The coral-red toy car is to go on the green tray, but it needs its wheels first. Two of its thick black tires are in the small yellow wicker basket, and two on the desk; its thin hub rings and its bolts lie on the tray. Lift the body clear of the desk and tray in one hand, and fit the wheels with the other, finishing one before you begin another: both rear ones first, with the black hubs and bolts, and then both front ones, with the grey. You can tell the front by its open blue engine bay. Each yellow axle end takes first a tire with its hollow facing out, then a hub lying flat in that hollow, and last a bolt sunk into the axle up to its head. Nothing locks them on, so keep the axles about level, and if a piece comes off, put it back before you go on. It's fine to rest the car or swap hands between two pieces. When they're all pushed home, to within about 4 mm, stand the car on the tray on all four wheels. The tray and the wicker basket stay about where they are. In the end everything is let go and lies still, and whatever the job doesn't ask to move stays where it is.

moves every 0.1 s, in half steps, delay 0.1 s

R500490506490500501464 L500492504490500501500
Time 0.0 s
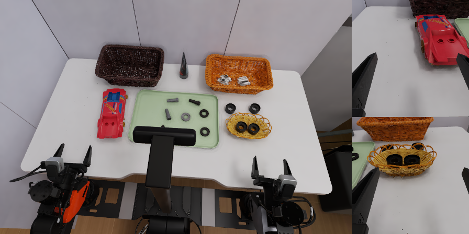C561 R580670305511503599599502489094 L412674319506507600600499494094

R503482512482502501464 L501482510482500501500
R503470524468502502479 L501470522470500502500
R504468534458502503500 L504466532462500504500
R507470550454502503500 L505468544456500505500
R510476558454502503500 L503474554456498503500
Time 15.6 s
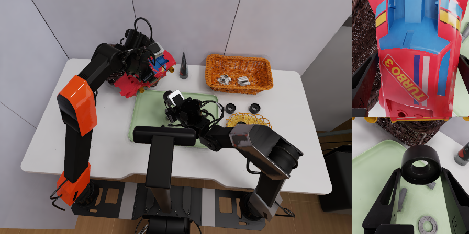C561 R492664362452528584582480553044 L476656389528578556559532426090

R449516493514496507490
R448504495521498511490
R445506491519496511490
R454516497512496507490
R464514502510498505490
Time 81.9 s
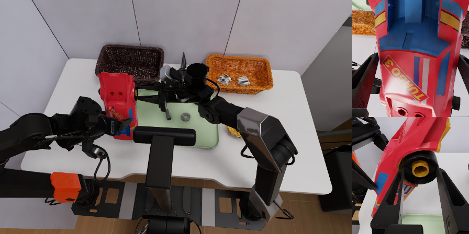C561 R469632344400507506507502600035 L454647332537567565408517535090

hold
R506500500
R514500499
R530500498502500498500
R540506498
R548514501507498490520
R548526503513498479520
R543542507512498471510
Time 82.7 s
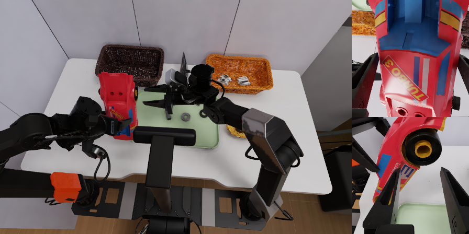C561 R476639344401517504504498600053 L454647332537567565408517535090

R539548508514496469500
R541550507514494469500
R541550509514494467500
R543548513512494467500
R543552513512496465500
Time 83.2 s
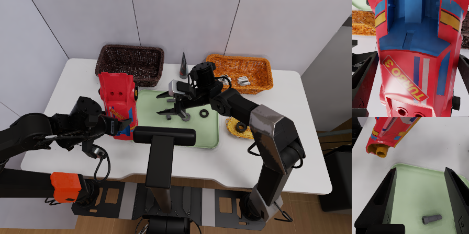C561 R485652344410543502493482598054 L454647332537567565408517535090

R545552515512496465500
R545550513512492467500
R547548517512492467500
R547548517510492465500
R547544517510490465500
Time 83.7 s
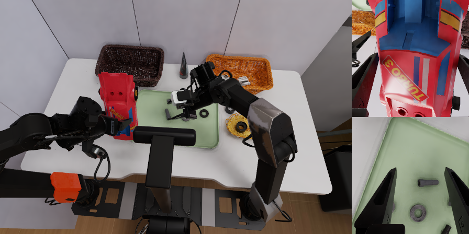C561 R496665346428569502478474594054 L454647332537567565408517535090

R549542519510490467500
R551540521510490467500
R551538521508490467500
R549536521508488467500
R552536523508488465500
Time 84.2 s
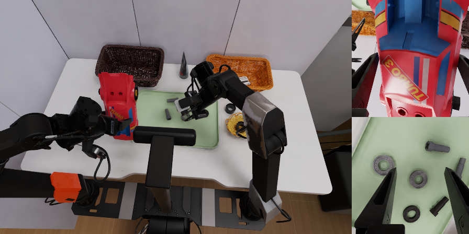C561 R507674349449586503461474588054 L454647332537567565408517535090

R552534523508488465500
R550532525506488468500
R550528525506488468500
R552528527506488466500
R550526527506486466500
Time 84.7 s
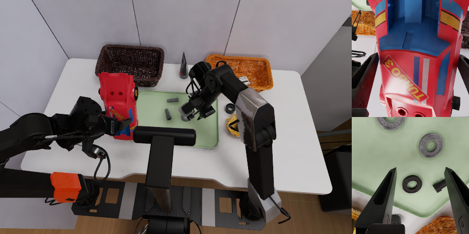C561 R521682355481598506441484579054 L454647332537567565408517535090

R546524527504488470500
R529518520501494480500
R525516516501496484500
R525514516503494484500
R525512514501494486500
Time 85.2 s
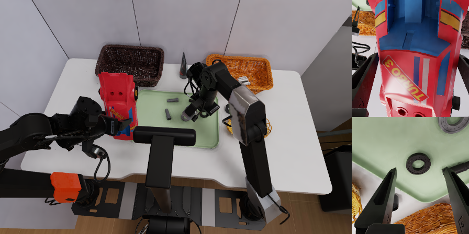C561 R528687359501600508432494573054 L454647332537567565408517535090

R521510513501496490500
R517506511501498492500
R513506509
R513510509500498496500
R515512509502498494500
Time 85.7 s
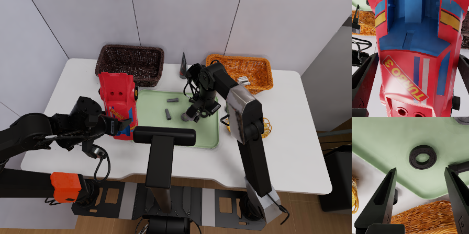C561 R531689361507599509428499570054 L454647332537567565408517535090

R513512511502500494500
R510508505
R506504504
R506500504
R506498504
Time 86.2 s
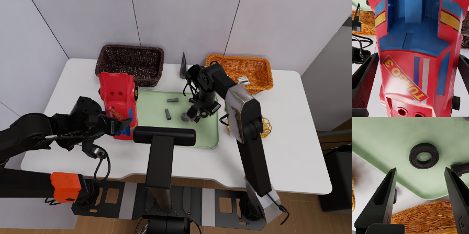C561 R532691362509599510428500570054 L454647332537567565408517535090

R506498504
R506500504
R504500502
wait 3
R500510504
R500522506
R500518504
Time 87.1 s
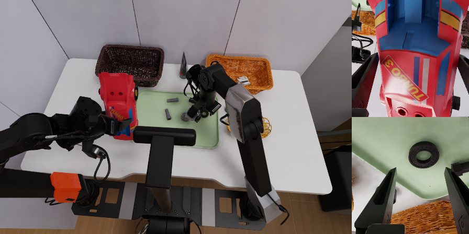C561 R532693363509599510428499570054 L454647332537567565408517535090

R500516502
R498516504
R500518502
R500518502
R500514502
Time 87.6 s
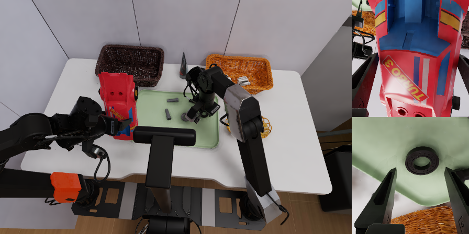C561 R532696364509599510428500570054 L454647332537567565408517535090

R498514502
R498516502
R500512500
R500506500
hold
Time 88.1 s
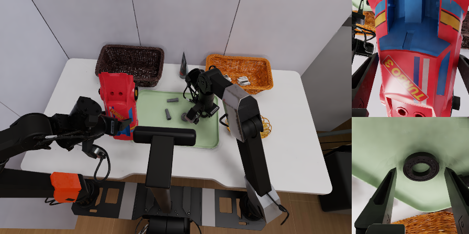C561 R532698364509599510428500570054 L454647332537567565408517535090

hold
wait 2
R500502500500500500473
R500502500500500500473
R500500500500500500486
R500500500500500500489
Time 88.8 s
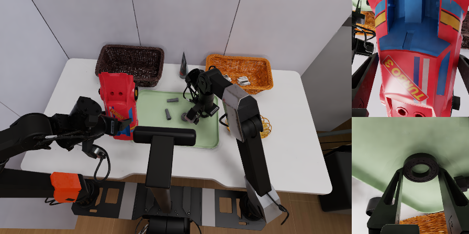C561 R532699364510599510428500570039 L454647332537567565408517535090

R500500500500500500489
R500500500500500500489
R498492498
R498484496
R498472494
R500466492
R500466492
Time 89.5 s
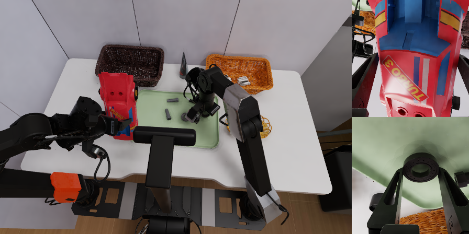C561 R533695363510599509428501570039 L454647332537567565408517535090

R500470492
R498480496
R498488498
R498494498
R498494498
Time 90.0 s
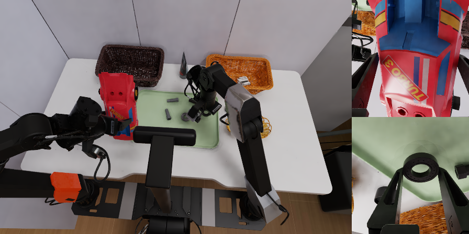C561 R533692363510599509429501570039 L454647332537567565408517535090

R498494500
R498496500
R498498500
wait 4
R488494493499504508490
R477490485497508516490
R465482478496510526490
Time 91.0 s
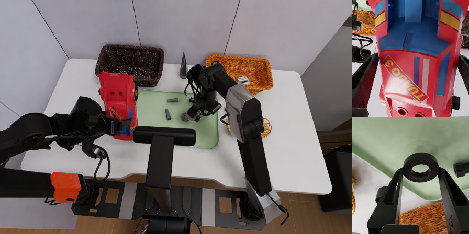C561 R531691362506600508431498573039 L454647332537567565408517535090

R456476475496512534490
R452472473496514536490
R454468473496514536490
R452466473494512536490
R452466473494512536490
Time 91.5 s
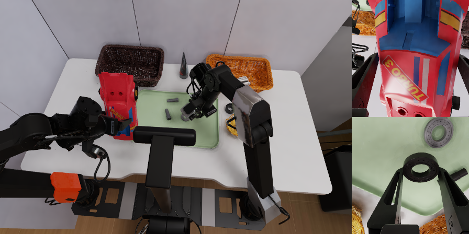C561 R521686356478598505444484581039 L454647332537567565408517535090

R452464475494512534490
R454464475494512534490
R453460479492512537490
R453460479492512537490
R453458481492512537490
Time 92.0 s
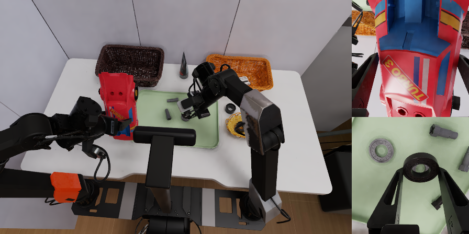C561 R508676351447585503464474590039 L454647332537567565408517535090

R453456479490510535490
R455452481490510535490
R455452483490510537490
R457450483490508537490
R459448483490508535490
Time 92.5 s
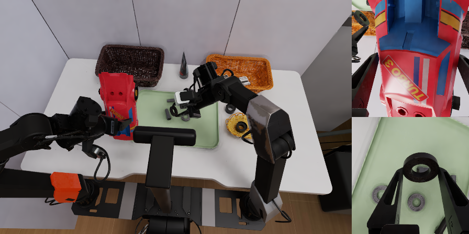C561 R496665348423564503484476596039 L454647332537567565408517535090

R459444485490508537490
R461442484490506537490
R463440486488504537490
R465440486488504537490
R467440486488502535490
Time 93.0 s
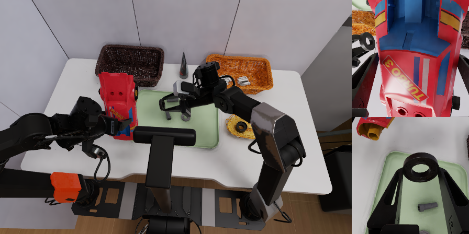C561 R488652347408539505498484599039 L454647332537567565408517535090

R469438486488502535490
R471436488488502537490
R471436488488500537490
R469452490490500531490
R466466494492500525490
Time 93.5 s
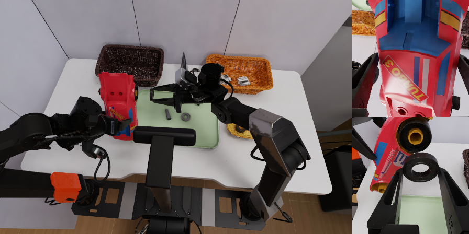C561 R480633344400506505505499600039 L454647332537567565408517535090

R470490496495500512490
R476508499
R480512501
R484508501498498500490
R490504501
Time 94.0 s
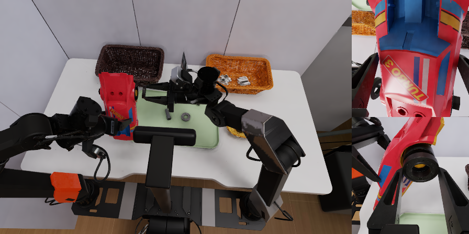C561 R475631344400500506506502600039 L454647332537567565408517535090

R494504500
R496502498
R496500498
R496502498
hold
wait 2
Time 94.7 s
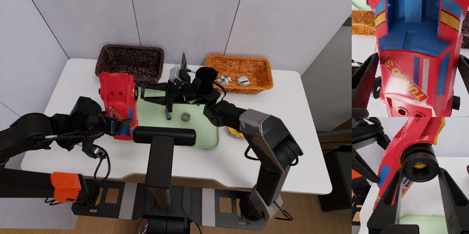C561 R474632344400500505505502600039 L454647332537567565408517535090

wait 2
R492506500498500502490
R486512501
R484514501
R486512503
R490508503
R492504502
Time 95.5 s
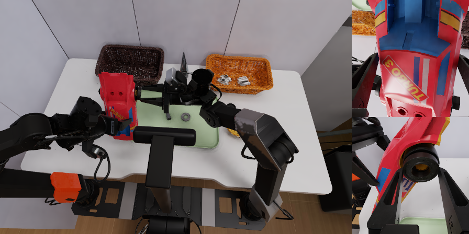C561 R471633344400499505505502600039 L454647332537567565408517535090

R496504500
R498506500
R498504502
R498498502
R498498502
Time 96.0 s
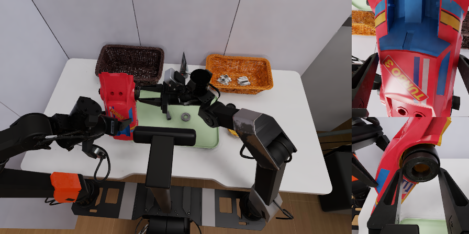C561 R470633344400499505505502600039 L454647332537567565408517535090

R496496500
R496500500
R496504500
R498502498500500494490
R498502498499500488490
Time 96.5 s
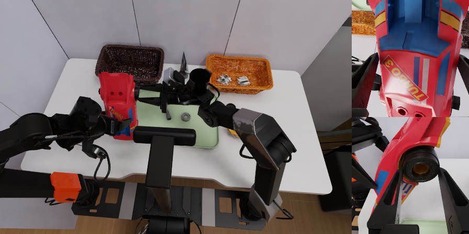C561 R470633344400500505505503600039 L454647332537567565408517535090

R498496498499500486490
R498496500499502484490
R498494498499502490490
R500494498
hold
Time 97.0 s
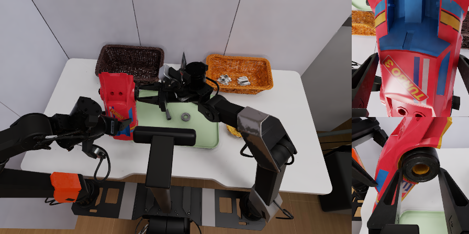C561 R469633345401510505506504600039 L454647332537567565408516535090

hold
hold
R500498498502500500514
R500500498500500500513
R500500498500498500509
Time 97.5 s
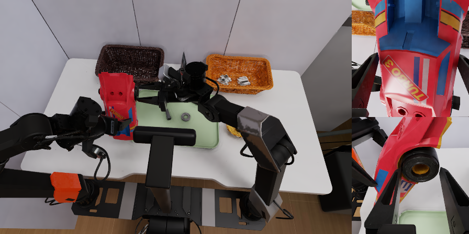C561 R469633344401510505506503600050 L454647332536567565408516535090

hold
R502502504
hold
R512502503501500510500
R522502503501500518500
R520508501501500510500
R514508503500500506500
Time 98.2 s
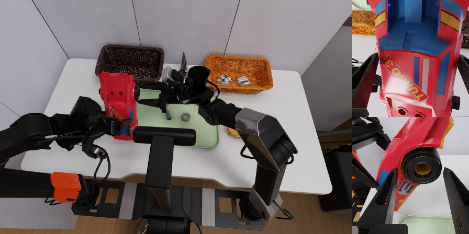C561 R471634344400503505505503600051 L454647332537567565408517535090

R512502501500500508500
R508504501500500504479
R504506502498500500479
R502502502498500500490
R504502502
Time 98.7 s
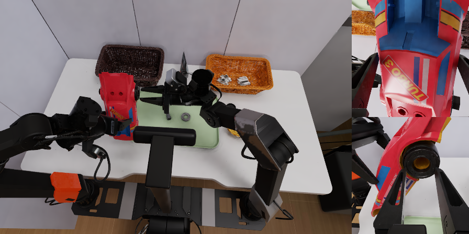C561 R472634344400500504504502600031 L454647332537567565408517535090

hold
R502502502
R496500500
R490498501
R488496499
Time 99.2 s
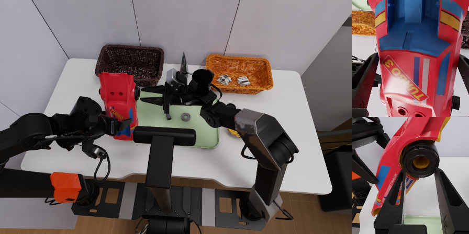C561 R472634344400500504504503600031 L454647332537567564408517535090

R486496501
R484500501
R482502499
R484502499
R490502499
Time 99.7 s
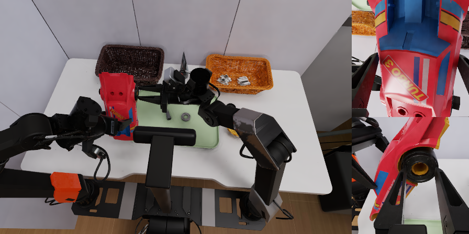C561 R470632345400499505505502600031 L454647332537567564408517535090

R494502498
R494502498
R494502498
R494502498
R496502498
R496502498
R496500498
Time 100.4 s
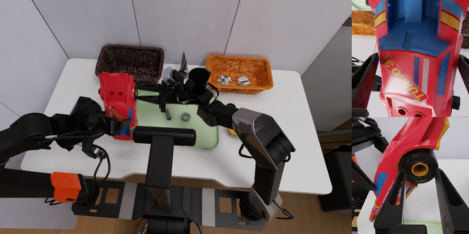C561 R469633345400499505505502600031 L454647332536567565408516535090

hold
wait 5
R506500498
R514500497
R530502500
R544504503500502498500
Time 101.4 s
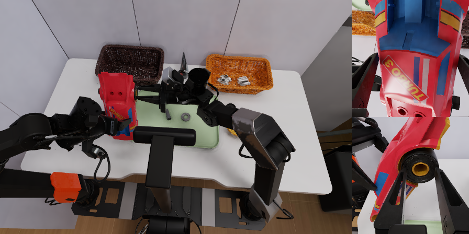C561 R470633343400500503503503600031 L454647332537567565408517535090

R557520518500508494500
R568528532501514490500 L496502500
R558526528500512492500 L496502498
R554530529500512492500 L496502498
R556538533499512488500
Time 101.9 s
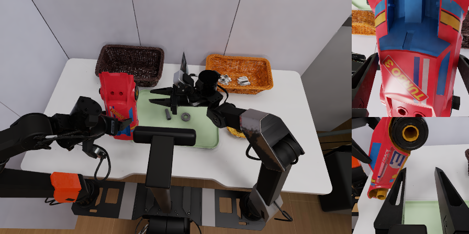C561 R480641347401507509509504599031 L454647332537567565408517535090

R562546538497514486500
R544528527500510492500
R544528525500510492500
R552538529499512488500
R564548538497516486500
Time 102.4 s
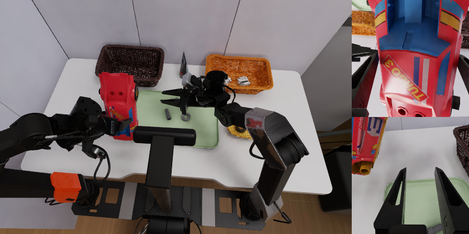C561 R490652354403517516517505598031 L454647332537567565408517535090

R546528527498512492500
R546530525498512492500
R554540529499512488500
R564550536497516486500
R546532527498512492500
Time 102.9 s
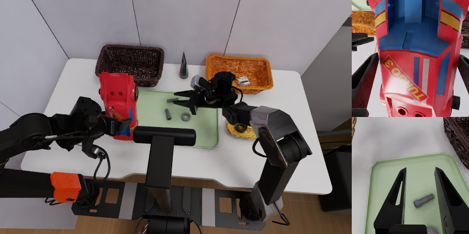C561 R499659358406525522524504597031 L454647332537567565408517535090

R546536525497512490500
R556544529497514488500
R566552534495516486500
R548536525497512490500
R548536523497512490500
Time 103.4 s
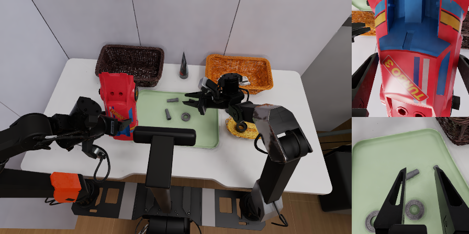C561 R509670364411535529533504594031 L454647332537567565408517535090

R556544527499512488500
R568554534495516486500
R550538523495512490500
R543534519498510492500
R545532521500510492500
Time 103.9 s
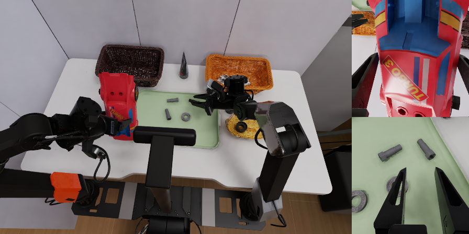C561 R518679369416542534539502592031 L454647332537567565408517535090

R550536523497512490500
R543532517498510492500
R535524516498508494500
R527514510500508496500
R523512511500506496500
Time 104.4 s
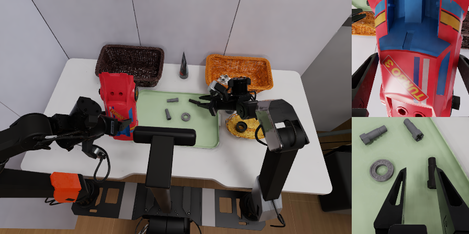C561 R524686372420548537543502590031 L454647332537567565408517535090

R521512511
R523514513502506498500
R523514511502506498500
R523512511502506496500
R523514511500506496500
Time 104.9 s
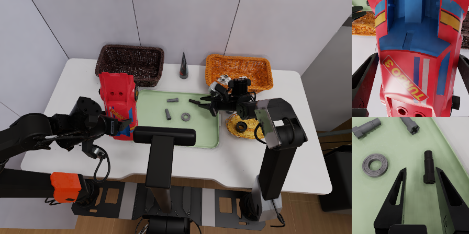C561 R526689373422549538545501590031 L454647332537567565408517535090

R521510511
R519504509
R516500507
R516498507
R516498507
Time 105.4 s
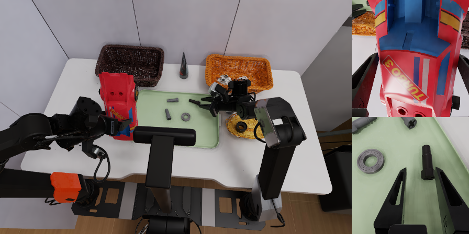C561 R526690373422550538545502589031 L454647332537567565408517535090

R516498505
R510498503
R506498502
R504498502
hold
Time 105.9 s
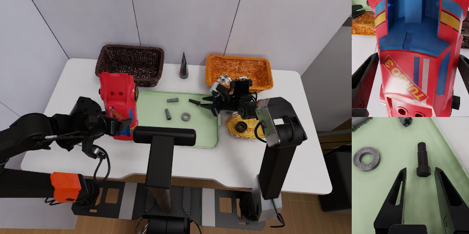C561 R528690374423550540546501589031 L454647332537567565408517535090

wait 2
R494510504500498500500
R489520509500494500500
R485532513500492500500
R485540513498492500500
R487534509498494502500
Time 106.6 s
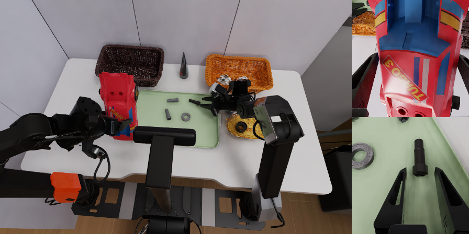C561 R528695376423551538544500590031 L454647332537567565408517535090

R490528505
R492514500500498502477
R494506498498498500477
R494502496498498500488
R494502496498498500488
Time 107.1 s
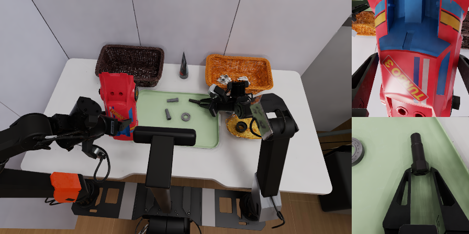C561 R527698378422550538544500590021 L454647332537567565408517535090

R494502494498498500488
R496494494
R500484496
R504472496
R508462496
R508460496
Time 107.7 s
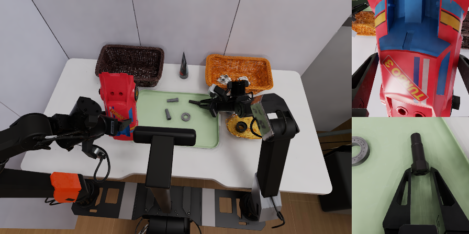C561 R527696376422552535543503590021 L454647332537567565408517535090

R508460498
R506474500
R506482504
R502490504
R502492504
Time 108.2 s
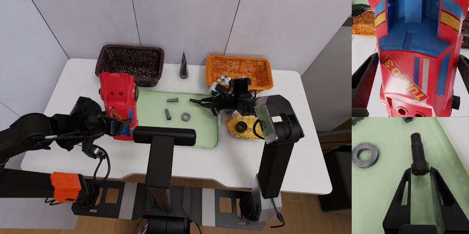C561 R528692375422552535542502591021 L454647332537567565408517535090

R502492504
R502492504
R502492504
R502494502
hold
hold
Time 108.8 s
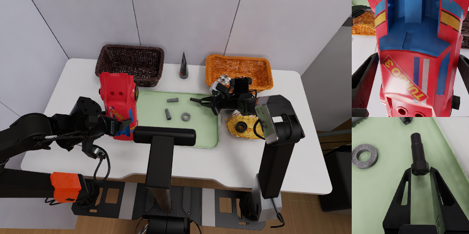C561 R528691375422551536542501591021 L454647332537567565408517535090

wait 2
R485484491504496500490
R473466484510494501490
R456438473518490501490
R442422464522486499490
R437410458524484501490
